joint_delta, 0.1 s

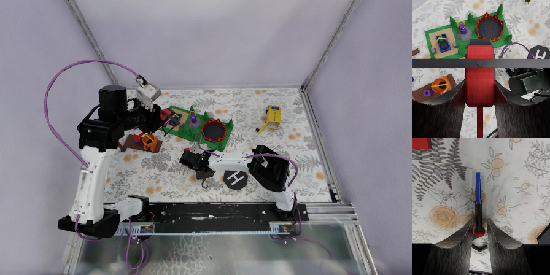R joints 66 116 76 -38 17 54, 178 42 19, 36 7 -93, 19 -98 0, 21. L joints -11 68 95 -64 24 15, 253 191 377, 65 -54 -54, -63 -77 0, 34. Camera -170 14 965, 51 2 -86, 0 -100 -2

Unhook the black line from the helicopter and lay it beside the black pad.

R503485503483501503501 L500500500500500500466
